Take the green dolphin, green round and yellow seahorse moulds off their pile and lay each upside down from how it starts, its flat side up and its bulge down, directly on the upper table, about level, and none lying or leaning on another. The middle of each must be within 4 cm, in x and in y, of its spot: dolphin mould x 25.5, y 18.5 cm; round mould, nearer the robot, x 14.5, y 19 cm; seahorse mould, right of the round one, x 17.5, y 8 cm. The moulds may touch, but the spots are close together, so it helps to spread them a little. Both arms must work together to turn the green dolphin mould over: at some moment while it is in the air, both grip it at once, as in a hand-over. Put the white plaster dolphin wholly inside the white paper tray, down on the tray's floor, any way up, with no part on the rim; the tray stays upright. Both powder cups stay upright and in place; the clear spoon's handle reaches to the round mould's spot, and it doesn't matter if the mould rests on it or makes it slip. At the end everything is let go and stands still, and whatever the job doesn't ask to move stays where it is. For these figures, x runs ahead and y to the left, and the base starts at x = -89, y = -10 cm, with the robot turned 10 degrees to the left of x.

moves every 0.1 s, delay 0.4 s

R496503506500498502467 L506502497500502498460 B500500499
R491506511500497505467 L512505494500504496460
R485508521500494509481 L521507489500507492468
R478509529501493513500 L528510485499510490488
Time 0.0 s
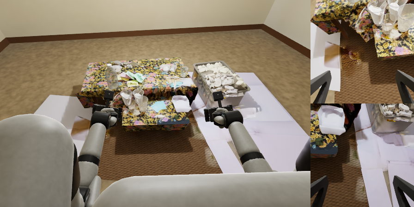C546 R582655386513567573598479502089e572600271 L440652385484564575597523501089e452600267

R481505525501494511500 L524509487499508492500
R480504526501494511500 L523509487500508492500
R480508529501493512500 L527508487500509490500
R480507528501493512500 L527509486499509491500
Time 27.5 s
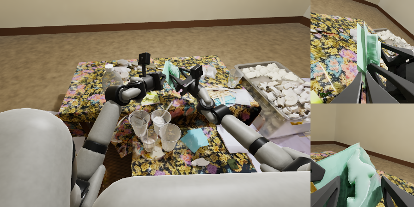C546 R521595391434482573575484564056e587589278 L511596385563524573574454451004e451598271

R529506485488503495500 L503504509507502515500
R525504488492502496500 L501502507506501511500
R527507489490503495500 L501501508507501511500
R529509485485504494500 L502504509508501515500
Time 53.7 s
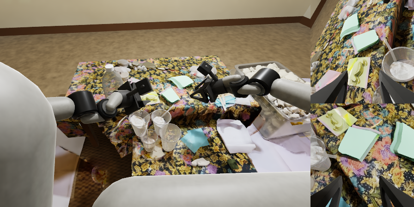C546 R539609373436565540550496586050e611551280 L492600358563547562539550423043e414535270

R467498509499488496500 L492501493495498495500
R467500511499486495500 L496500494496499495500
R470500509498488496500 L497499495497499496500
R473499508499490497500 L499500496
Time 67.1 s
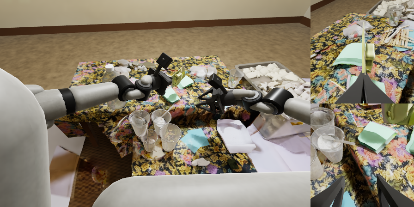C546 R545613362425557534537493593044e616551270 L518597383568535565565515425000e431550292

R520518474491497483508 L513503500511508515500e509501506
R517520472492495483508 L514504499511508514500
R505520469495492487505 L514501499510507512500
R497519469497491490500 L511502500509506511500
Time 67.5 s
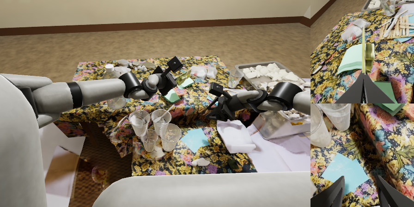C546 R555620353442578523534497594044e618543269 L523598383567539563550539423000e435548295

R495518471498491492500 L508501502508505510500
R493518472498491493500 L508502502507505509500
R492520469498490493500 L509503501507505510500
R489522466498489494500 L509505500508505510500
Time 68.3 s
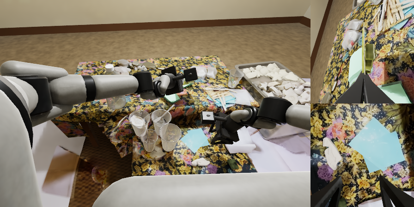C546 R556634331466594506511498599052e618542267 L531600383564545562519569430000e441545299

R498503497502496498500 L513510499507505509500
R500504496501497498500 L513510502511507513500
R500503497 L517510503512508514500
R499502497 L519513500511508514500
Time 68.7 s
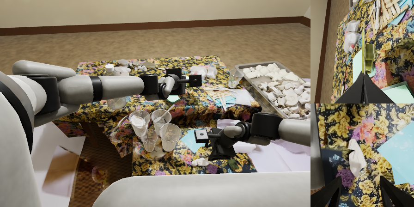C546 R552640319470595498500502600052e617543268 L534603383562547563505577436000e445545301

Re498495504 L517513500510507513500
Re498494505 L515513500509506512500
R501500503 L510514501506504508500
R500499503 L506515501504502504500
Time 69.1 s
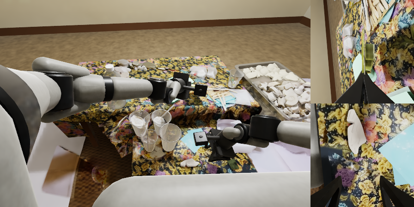C546 R552641319472596499497500600052e617544268 L540608383559550563486584448000e451545304

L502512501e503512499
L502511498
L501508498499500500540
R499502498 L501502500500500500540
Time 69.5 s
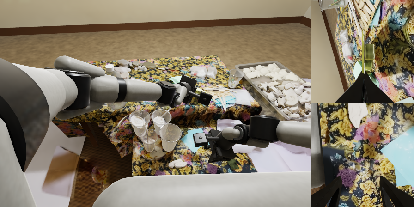C546 R552641318473596498497501600052e616543269 L544612384557551565470586458000e457546305

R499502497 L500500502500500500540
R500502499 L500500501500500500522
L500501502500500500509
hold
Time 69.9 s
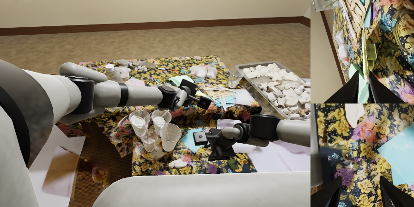C546 R552641319473596500497499600052e616542269 L544616383557552564469586459022e458549305

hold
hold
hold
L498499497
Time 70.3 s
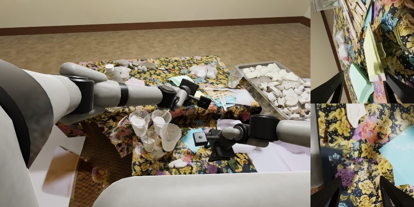C546 R552641319473596499497500600052e616542269 L544616383557551565469586459053e458549305

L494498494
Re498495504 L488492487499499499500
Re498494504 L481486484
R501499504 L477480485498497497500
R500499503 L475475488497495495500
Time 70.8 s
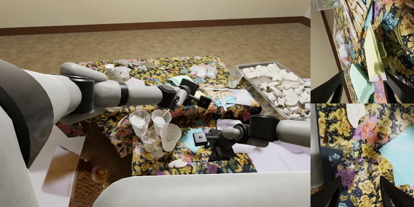C546 R552641319473596499497500600052e616542269 L545616383557551564469586459053e457548305

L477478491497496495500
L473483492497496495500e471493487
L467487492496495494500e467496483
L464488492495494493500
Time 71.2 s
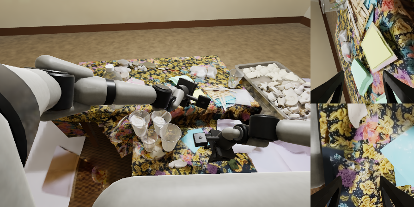C546 R552641318473596499497500600052e616541270 L540609376558551564473586456053e449543303

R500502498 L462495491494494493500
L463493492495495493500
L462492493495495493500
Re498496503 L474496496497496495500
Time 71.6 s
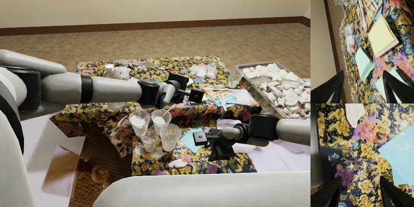C546 R552641319473596500497500600052e616541270 L530601372558549565482585451053e438539297

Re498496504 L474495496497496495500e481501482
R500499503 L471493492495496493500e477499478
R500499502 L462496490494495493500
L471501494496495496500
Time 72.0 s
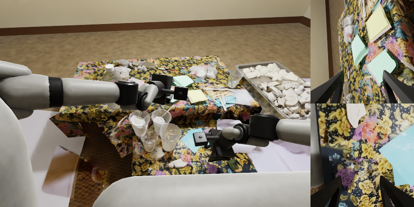C546 R552641318473596499497500600052e616541270 L516598368559549565493583444053e428535289

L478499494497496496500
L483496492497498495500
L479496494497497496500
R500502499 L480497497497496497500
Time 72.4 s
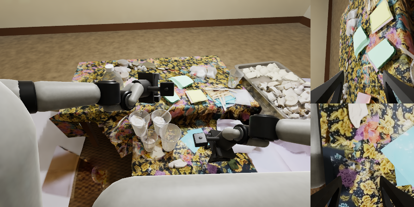C546 R552641318473596499496501600052e615540271 L505595366559547566503580440053e421533282

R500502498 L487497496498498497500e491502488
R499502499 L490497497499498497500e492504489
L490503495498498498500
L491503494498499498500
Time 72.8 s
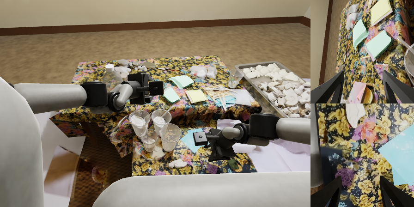C546 R552641319473596500497500600052e615539271 L498594364560547566509577437053e418530277

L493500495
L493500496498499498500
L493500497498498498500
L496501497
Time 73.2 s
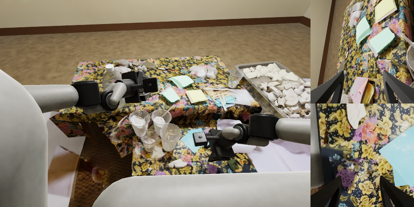C546 R552641319473596499496500600052e615539271 L494591364560545567513577437053e416530273

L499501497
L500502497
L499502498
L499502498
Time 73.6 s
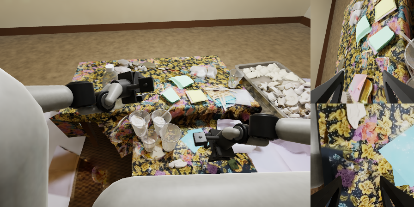C546 R552641319473596499497500600052e615539271 L492591363560545567515575436053e415529272

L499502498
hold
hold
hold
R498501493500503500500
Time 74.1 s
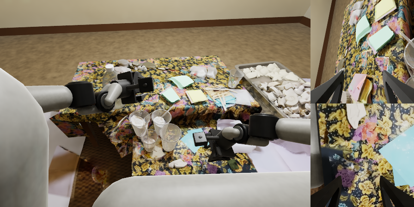C546 R552641319473596499497500600052e615539271 L491591362560545567516575436053e415529271

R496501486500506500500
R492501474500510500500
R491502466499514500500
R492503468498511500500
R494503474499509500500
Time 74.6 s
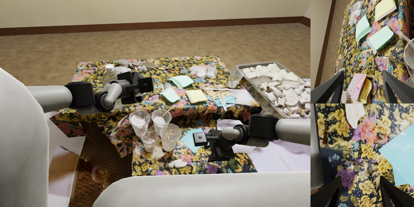C546 R551641318473596501499499600052e615540270 L491591362560545567516575436053e415529271

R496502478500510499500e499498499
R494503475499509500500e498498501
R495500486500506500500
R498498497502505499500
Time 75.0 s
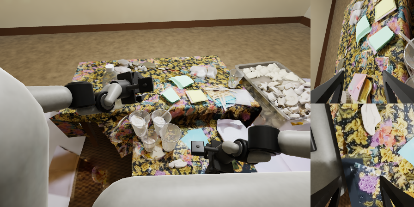C546 R548641308473596506515499599052e616540268 L491591362560544567516575436053e415529271

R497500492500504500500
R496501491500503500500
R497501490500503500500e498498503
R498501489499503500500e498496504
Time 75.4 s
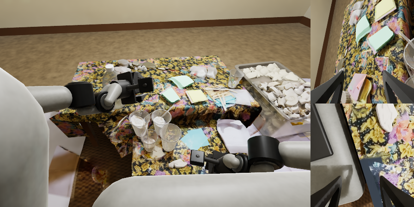C546 R546642299474596508527500596052e616540267 L491591362560545567516575436053e415529271

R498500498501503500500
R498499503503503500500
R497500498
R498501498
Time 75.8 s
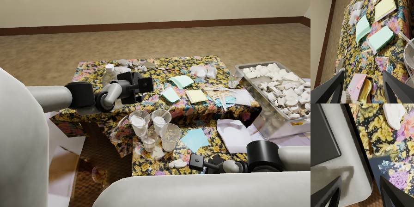C546 R545642293474596507531501595052e616540267 L491591362560545567516575436053e415529271

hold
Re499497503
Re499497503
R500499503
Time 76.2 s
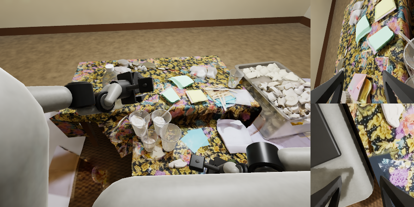C546 R545642294476596510534499594052e615540268 L491591362560545567516575436053e415529271

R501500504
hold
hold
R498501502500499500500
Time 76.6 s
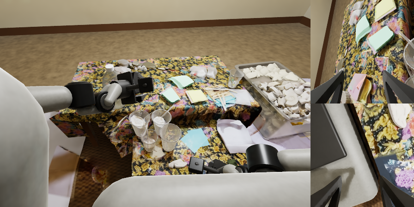C546 R544642292475596509534500594052e615540268 L491591362560545567516575436053e415529271

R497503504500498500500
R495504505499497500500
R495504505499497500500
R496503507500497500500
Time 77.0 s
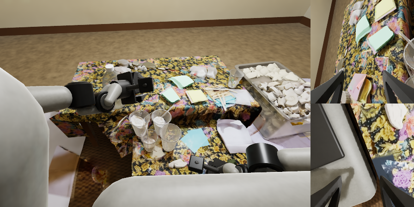C546 R544642293475596510534500594052e615540268 L491591362560545567516575436053e415529271

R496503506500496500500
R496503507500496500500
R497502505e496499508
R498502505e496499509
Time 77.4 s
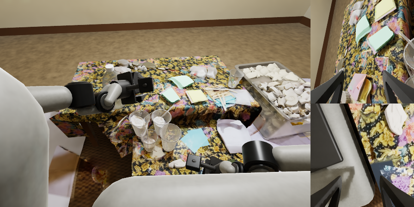C546 R542643294473596508531501595052e614541270 L491591362560545567516575436053e415529271

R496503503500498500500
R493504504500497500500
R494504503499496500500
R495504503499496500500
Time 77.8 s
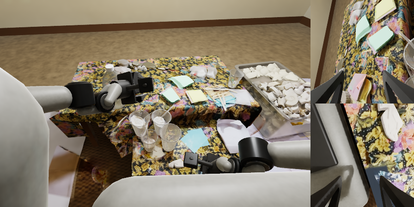C546 R541643297474596508528500596052e613542273 L491591362560545567516575436053e415529271

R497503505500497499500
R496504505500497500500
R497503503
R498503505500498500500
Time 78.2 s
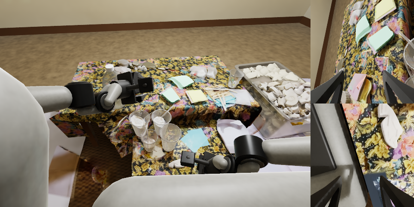C546 R539644299473596507525500597052e611543275 L491591362560545567516575436053e415529271

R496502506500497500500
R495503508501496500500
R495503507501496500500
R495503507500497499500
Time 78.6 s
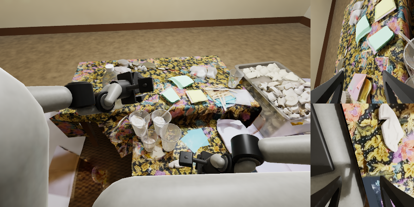C546 R538645299473596505522501598052e610544276 L491591362560545567516575436053e415529271

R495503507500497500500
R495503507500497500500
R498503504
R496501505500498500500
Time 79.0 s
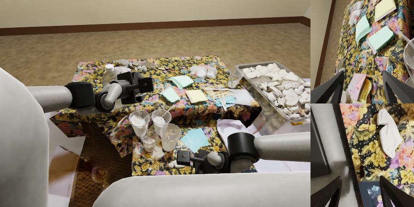C546 R536646302473596504517501598052e609545278 L491591362560545567516575436053e415529271

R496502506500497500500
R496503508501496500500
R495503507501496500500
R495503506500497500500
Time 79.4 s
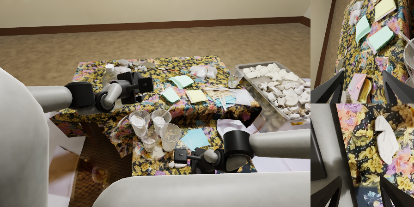C546 R534647303472596503515501599052e608546280 L491591362560545567516575436053e415529271

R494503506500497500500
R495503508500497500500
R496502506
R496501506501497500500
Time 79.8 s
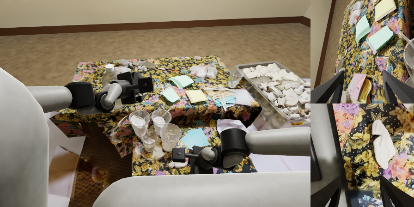C546 R533648305473596502511501599052e607547282 L491591362560545567516575436053e415529271

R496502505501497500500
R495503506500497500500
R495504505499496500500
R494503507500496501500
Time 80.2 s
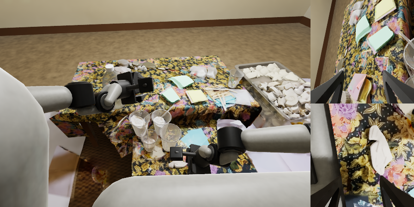C546 R532649307473596501508501600052e605548284 L491591362560545567516575436053e415529271

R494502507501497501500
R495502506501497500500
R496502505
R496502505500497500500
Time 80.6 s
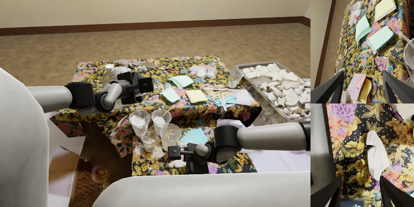C546 R530650309473596500504501600052e604548285 L491591362560545567516575436053e415529271

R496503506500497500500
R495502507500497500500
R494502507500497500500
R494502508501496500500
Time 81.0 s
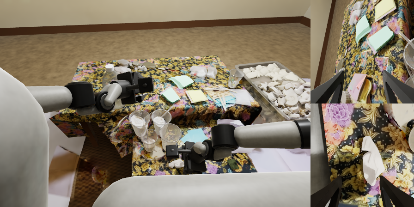C546 R529651311473596500501501600052e602549287 L491591362560545567516575436053e415529271

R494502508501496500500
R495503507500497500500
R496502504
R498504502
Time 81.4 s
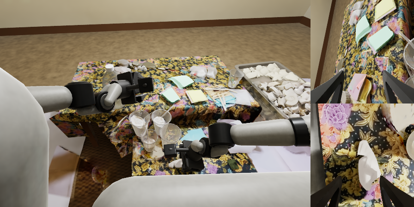C546 R527651313473596498497501600052e601550288 L491591362560545567516575436053e415529271

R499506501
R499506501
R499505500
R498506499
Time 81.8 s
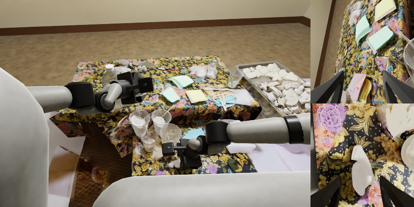C546 R526652315473596498494501600052e599550290 L491591362560545567516575436053e415529271

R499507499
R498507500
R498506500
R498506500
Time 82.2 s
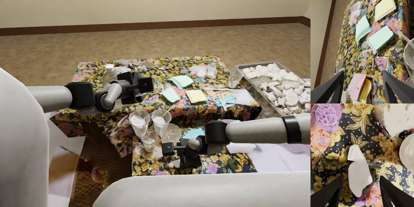C546 R526653316473596498494500600052e599551290 L491591362560545567516575436053e415529271

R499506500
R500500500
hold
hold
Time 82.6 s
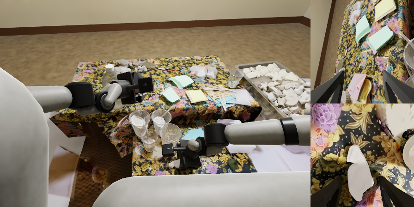C546 R526655316473596498494500600052e598552290 L491591362560545567516575436053e415529271

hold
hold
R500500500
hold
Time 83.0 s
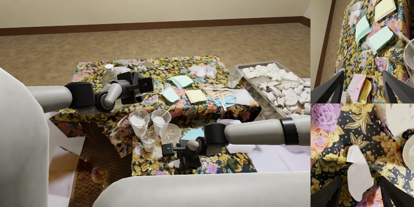C546 R526655316473596498494500600053e598552290 L491591362560545567516575436053e415529271

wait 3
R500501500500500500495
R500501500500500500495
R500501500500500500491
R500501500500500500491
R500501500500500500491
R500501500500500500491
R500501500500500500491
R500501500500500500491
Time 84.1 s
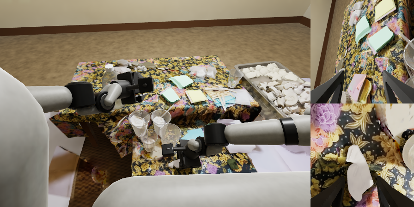C546 R526655316473596498494500600041e598552290 L491591362560545567516575436053e415529271

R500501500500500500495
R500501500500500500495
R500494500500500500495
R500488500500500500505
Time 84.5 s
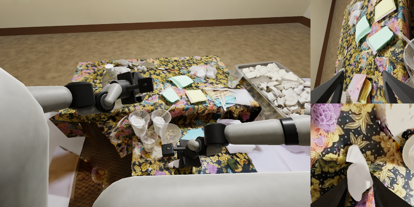C546 R526655316473596498494500600033e598552290 L491591362560545567516575436053e415529271

R505477500
R512471500
R525476503
R534485503499499499500
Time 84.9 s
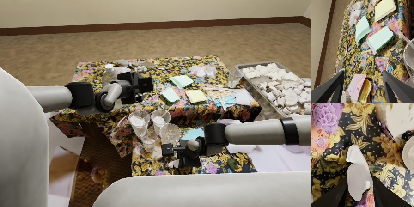C546 R525654316473596499493500600033e599551290 L491591362560545567516575436053e415529271

R531492502
R531495508500498499500
R532498511500495500500
R538499514500495499500
